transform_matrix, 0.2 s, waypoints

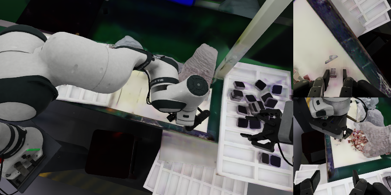R 550 -315 204, -11 63 -77, 98 18 0, 66. L 499 -90 15, -2 1 -100, -96 29 2, 30. Camera 245 -95 853, 27 20 -94, 58 -81 0
right matrix: -0.134 0.984 -0.114 0.550 0.754 0.176 0.632 -0.315 0.642 -0.002 -0.766 0.204; gripper: 0.066
left matrix: -0.290 -0.957 -0.022 0.499 -0.957 0.290 0.006 -0.090 0.001 0.023 -1.000 0.015; gripper: 0.030

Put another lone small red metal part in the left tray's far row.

right matrix: -0.134 0.984 -0.115 0.550 0.755 0.177 0.632 -0.315 0.642 -0.002 -0.766 0.204
left matrix: -0.294 -0.956 0.001 0.504 -0.956 0.294 -0.001 -0.092 0.001 -0.001 -1.000 0.012
